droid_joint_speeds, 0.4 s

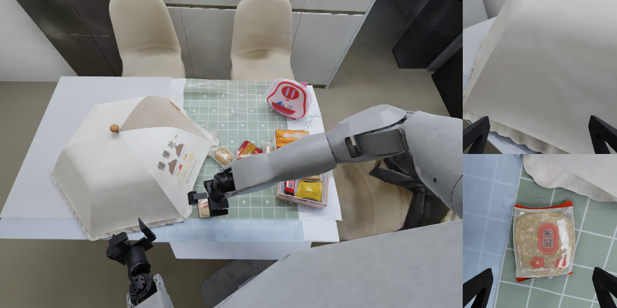R joints -39 -36 92 88 -39 -42 5, 402 -29 81, 10 28 -95, 94 -34 0, 89. L joints -27 5 1 -97 6 0 -1, 449 260 170, 94 2 -34, 2 -100 0, 89. Torso joints -42. Base. Head -32 64. Camera 181 20 964, 37 -23 -90, -53 -85 0

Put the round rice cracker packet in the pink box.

[0.00, 0.07, 0.02, -0.11, 0.03, 0.05, 0.05, 0.01, 0.00, 0.00, 0.00, 0.00, 0.00, 0.00, 0.00, 0.01, 0.000, 0.000, 0.000, 0.000, 0.00, 0.00]
